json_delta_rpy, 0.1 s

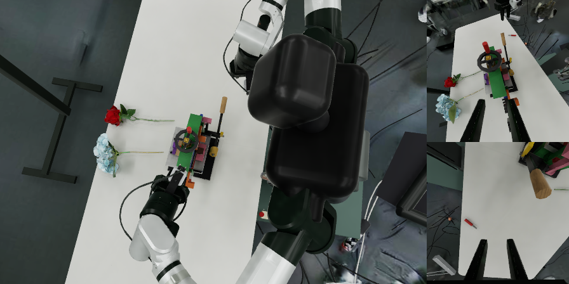R 193 -280 246, 6 2 -100, 95 31 6, 30. L 333 175 335, -5 -72 -70, -96 22 -17, 36. Camera 198 234 1250, 5 -22 -97, -98 -22 0

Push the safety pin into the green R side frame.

{"right": {"position": {"x": -12.7, "y": -22.0, "z": -5.7}, "rotation": {"roll": -1.1, "pitch": -0.7, "yaw": 4.2}, "grip": 0.36}}
